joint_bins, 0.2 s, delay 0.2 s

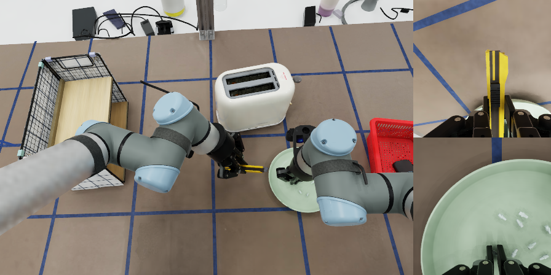R joints 89 -84 136 -145 -91 0, 392 -239 17, 0 0 -100, -1 -100 0, 9. L joints -114 -110 -113 -45 58 -95, 415 -85 85, -16 -48 -87, 95 -32 0, 20. Camera 173 -23 799, 43 4 -90, -2 -100 -6

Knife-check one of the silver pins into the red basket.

137 111 115 159 128 137 0 128 128 128 128 128 128 0
